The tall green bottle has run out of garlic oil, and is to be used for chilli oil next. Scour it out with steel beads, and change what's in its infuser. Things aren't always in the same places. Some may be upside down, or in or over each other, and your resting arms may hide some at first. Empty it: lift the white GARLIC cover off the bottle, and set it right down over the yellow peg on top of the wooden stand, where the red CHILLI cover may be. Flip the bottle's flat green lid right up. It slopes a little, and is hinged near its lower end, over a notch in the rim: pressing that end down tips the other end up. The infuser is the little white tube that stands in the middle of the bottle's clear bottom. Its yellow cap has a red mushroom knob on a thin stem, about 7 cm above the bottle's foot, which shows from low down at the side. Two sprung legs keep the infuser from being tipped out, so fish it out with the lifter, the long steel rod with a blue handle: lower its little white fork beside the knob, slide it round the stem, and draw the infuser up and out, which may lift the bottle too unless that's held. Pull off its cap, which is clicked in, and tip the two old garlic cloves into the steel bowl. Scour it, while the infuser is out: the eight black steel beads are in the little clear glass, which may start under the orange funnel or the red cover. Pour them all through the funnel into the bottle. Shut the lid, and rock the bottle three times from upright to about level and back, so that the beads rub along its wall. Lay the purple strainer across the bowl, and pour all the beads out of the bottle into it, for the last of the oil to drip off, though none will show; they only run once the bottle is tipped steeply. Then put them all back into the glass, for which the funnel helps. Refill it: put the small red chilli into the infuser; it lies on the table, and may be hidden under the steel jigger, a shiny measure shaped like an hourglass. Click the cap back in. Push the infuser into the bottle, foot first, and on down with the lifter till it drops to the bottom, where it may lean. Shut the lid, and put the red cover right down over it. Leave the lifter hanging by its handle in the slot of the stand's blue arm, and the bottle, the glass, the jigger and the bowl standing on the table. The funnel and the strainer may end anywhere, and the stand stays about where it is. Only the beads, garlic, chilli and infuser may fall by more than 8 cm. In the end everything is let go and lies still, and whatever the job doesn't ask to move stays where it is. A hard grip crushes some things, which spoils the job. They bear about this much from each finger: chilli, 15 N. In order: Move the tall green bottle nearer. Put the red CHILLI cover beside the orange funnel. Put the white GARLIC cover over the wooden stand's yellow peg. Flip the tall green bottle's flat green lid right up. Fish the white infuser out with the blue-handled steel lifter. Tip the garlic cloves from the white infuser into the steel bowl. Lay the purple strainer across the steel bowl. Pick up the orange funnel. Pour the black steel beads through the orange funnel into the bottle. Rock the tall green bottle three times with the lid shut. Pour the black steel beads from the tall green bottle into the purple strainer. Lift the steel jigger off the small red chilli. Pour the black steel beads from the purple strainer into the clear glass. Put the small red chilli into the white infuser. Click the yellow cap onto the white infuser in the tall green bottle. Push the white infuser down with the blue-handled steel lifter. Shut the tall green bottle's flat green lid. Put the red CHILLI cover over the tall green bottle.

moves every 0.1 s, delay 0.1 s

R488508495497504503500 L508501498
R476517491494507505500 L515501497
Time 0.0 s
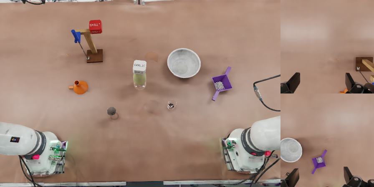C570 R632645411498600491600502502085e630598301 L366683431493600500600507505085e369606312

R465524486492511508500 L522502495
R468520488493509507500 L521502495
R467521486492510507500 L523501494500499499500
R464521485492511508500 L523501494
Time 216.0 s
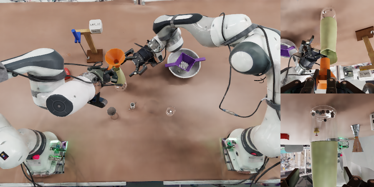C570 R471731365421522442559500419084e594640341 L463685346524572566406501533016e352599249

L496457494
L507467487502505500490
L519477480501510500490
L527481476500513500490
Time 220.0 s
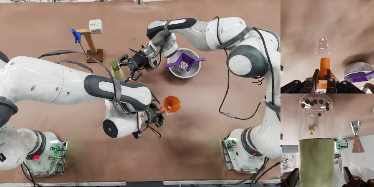C570 R464731356422522442560499420084e590640339 L522730310558574536448499585016e403606293

R484509499 L509503494501499496490
R485509499 L509500495500499496490
R486509500 L509500495500499496490
R487508500 L509500495500499496490
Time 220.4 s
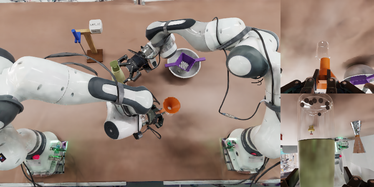C570 R463732355422523442559499420084e590640338 L522733310557574536448499585016e405608294

R488508501 L508501495500499496490
R488508501 L508499495500499496490
R488508501 L508496495500500496490
R489508501 L509494495501500496490
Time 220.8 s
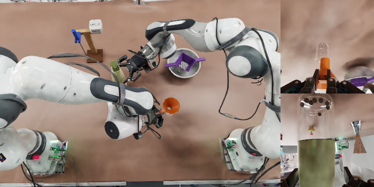C570 R463732355422523442559499419084e589641338 L522735310557574536448499585016e406609295

R491506502 L509492495501499496490
R495502504 L508492495500499496490
R498499504 L508492494500499496490
R501497504 L507493495500499496490
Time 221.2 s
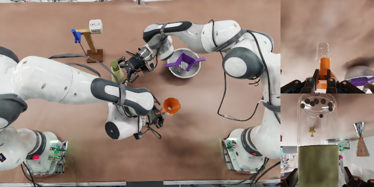C570 R460735355421522442559499419084e588643339 L523735309558573536448500585016e407609295

R502497502 L504495497
R503498500 L501498499
R503499499
R503499499 L499500502
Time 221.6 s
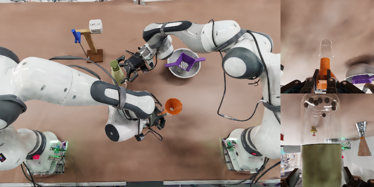C570 R460734356421522443559500419084e588644339 L525733308560571537447501585016e407609294

R503499499 L499500502
R503499499
R503499499
R503499499
R503499498
R503499498
R503499497
R502499497
R502498498
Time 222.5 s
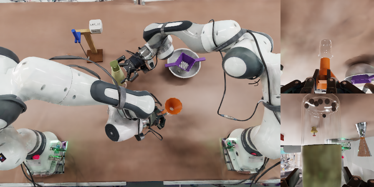C570 R460734356421522443559500419084e588644339 L525733309560571537447501585016e407609294

R501498498
R501498499
hold
hold
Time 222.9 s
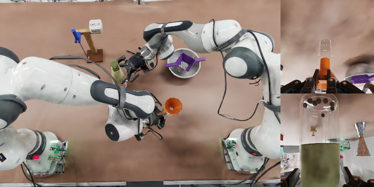C570 R460734355421522442559500419084e588643339 L525733309560571537447501585016e407609294

hold
hold
hold
R499500500500500500460
R499500500500500500460
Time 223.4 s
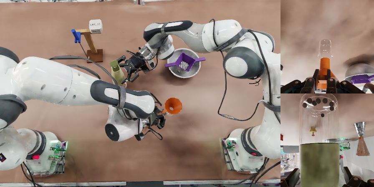C570 R461734355421523443559500419083e588643339 L525733309560571537447501585016e407609294

R499500500500500500460
R499501500500500500460
R499501500500500500460
R499501500500500500460
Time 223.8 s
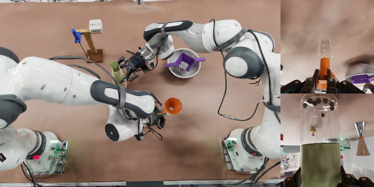C570 R461734355421522443559500419068e588643339 L525733309560571537447501585016e407609294

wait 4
L500502499
L501504500501501500490
L502506500
L503507500
L503507500
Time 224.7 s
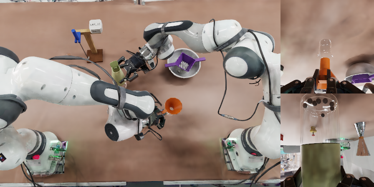C570 R461734355421522443559500419068e588643339 L525734309560571537448500586016e407609295

L503507500
L503513500
L504520500
L504525500
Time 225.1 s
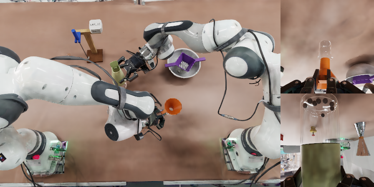C570 R461734355421522443559500419068e588643339 L524736309560571536449499586016e408610295

L505526501
L507524500
L508517500500498498490
L509513500500498497490
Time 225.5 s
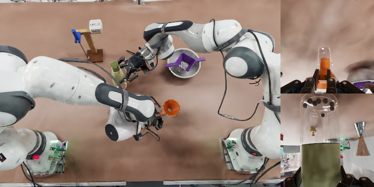C570 R461734355421522443559500419068e588643339 L523742309560572536449499586016e410612298

L509511500500498497490
L508510499500498498490
L508510499
L508510499
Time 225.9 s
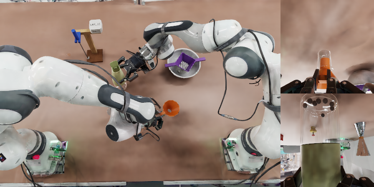C570 R461734355421522443559500419068e588643339 L523745309560571536449499586016e412614299

L508510499
L507508500500498498490
L507506500500498498490
L507504499500498498490
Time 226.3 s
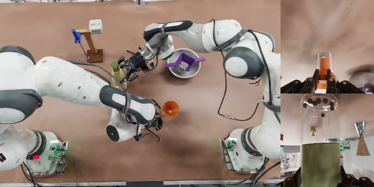C570 R461734355421522443559500419068e588643339 L523747309560571536449499586016e413615299

L508503499500498498490
L508502499500498498490
L507502500500498498490
L506503499
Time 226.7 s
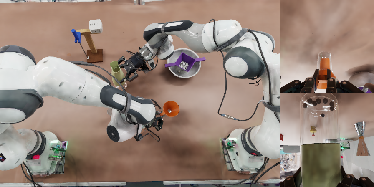C570 R461734355421522443559500419068e588643339 L524747309560571537449499586016e413615300

L504503499
L503502499
hold
hold
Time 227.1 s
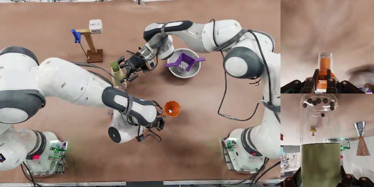C570 R460734355421522443559500419068e588643339 L526747309561570537448500585016e414616300

hold
hold
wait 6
L498500500499500500525
L498500500499500500525
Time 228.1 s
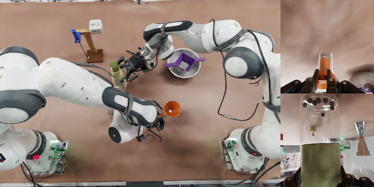C570 R460734355421522442559500419068e588643339 L526747309561570537448500585016e414616300

L498500500499500500525
L498500501500500500516
L499499501
L499498501
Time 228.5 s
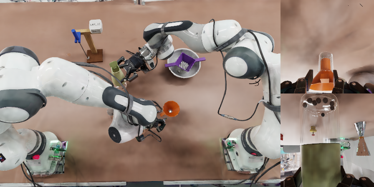C570 R460734355421522442559500419068e588643339 L525748309560571537448500585040e413615299

L500497500
L499497500
L499498500
L499498501
L499498501
L499498501
L484481492
L469464483
L457446479499496499500
L448432480498491499500
L457443489499491499500
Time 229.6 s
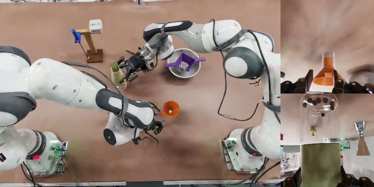C570 R460734355421522442559500419068e588643339 L519739303560571536447503585040e407610294

L465448499498486498500
L472455507495481497500
L477461511492476497506
L481462513491476497506
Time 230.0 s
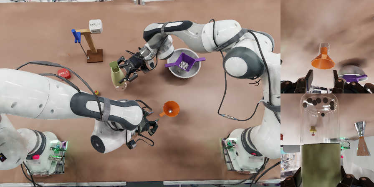C570 R460734355421522442559500419068e588643339 L511725303557570543433509574040e395600283

L483462515491476497509
L483463516491476497500
L481464518492475496505
L480465519492475496500
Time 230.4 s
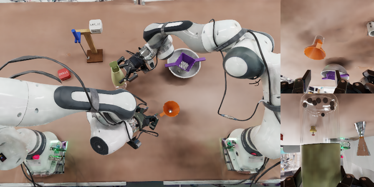C570 R460734355421522442559500419068e588643339 L508715307548573548417520552049e387597276

L479468520492475496505
L478469521492475497500
L478471522492475497505
L477472523492475497500
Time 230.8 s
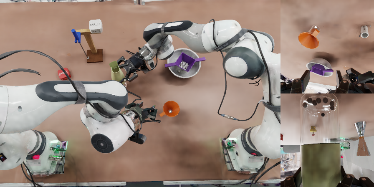C570 R460734355421522442559500419068e588643339 L503707313538576553408528526054e381596271

L477474523491475497505
L478476524490475496500
L479477524490476496506
L480478524490476496500
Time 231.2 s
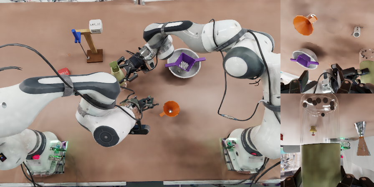C570 R460734355421522442559500419068e588643339 L496702320527579555406533498059e377595267

L481479524490475496505
L483480524489475495500
L484481523489474494505
L484483523488474494500
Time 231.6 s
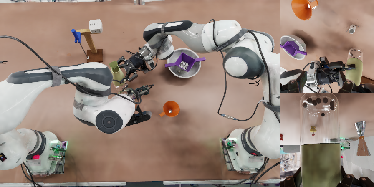C570 R460734355421522442559500419068e588643339 L489697328516583554411536472063e374595266

L484485522488474494505
L484486522488474494500
L484487521488474494500
L485488521488474494500
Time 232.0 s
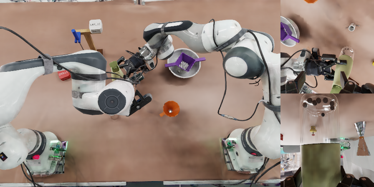C570 R460734355421522442559500419068e588643339 L483695336507587549424537446068e374595267

L485490520488474494500
L486491519487474494500
L488494518487474494500
L489495518487474494500
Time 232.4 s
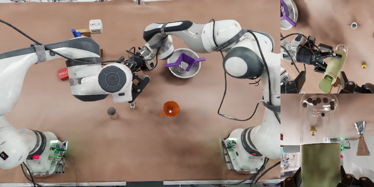C570 R460734355421522442559500419068e588643339 L476692343500591542444535425068e374595268

L491498518486474493500
L493500517486474493500
L495502517486474493500
L497504516485474493500
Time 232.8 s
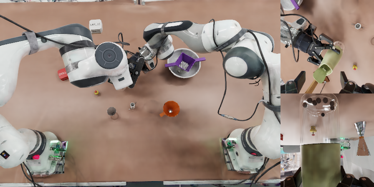C570 R460734355421522442559500419068e588643339 L470692349495594534468531410068e374595270

L499505515485475493500
L500505515485475493500
L500505514486475493500
L501505513486474493500
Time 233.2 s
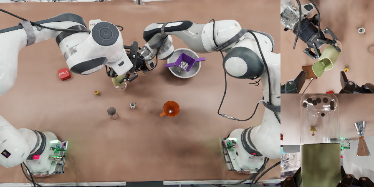C570 R460734355421522442559500419068e588643339 L465693354494597523495522403068e375595273

L503506511486474493500
L504506510485475493500
L505508510485475493500
L505510510486475493500
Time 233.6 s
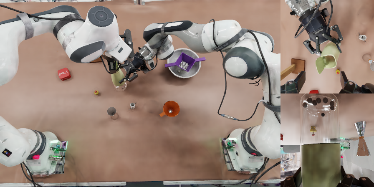C570 R460734355421522442559500419068e588643339 L462695358495599511522512403068e377595277

L507515507489481494500
L510518504491488495500
L513518501493494496500
L515516500495497495500
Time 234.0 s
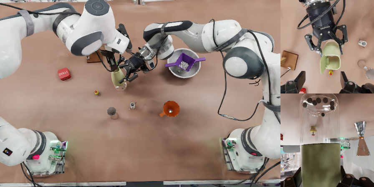C570 R460734355421522442559500419068e588643339 L460700360495600504538505408068e379596281

L515513501496498495500
L513512501496498495500
L512511500496498495500
L511512500497498495500
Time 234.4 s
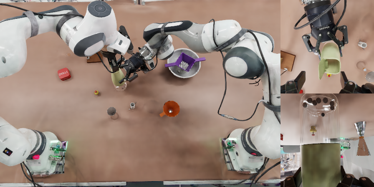C570 R460734355421522442559500419068e588643339 L461703360496600503539504408068e380596283

L510512500497498495500
L510510500497498496500
L510507500497498496500
L510504500497499496500
